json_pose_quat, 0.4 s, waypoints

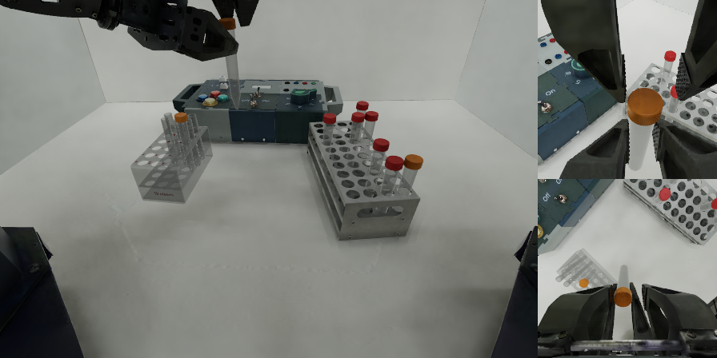R 282 54 274, 0 1 -100, -77 -64 -1, 30. L 276 71 239, 58 -71 -39, -77 -63 0, 15. Camera -117 8 313, 80 2 -60, 1 -100 -2
{"right": {"position": [0.282, 0.054, 0.274], "rotation": [0.004, -0.907, 0.422, 0.002], "gripper": 0.030}, "left": {"position": [0.276, 0.071, 0.239], "rotation": [0.235, 0.754, -0.357, 0.498], "gripper": 0.015}}

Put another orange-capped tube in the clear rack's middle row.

{"right": {"position": [0.270, -0.005, 0.266], "rotation": [-0.005, -0.906, 0.424, 0.004]}, "left": {"position": [0.287, 0.110, 0.232], "rotation": [0.235, 0.762, -0.353, 0.489], "gripper": 0.000}}
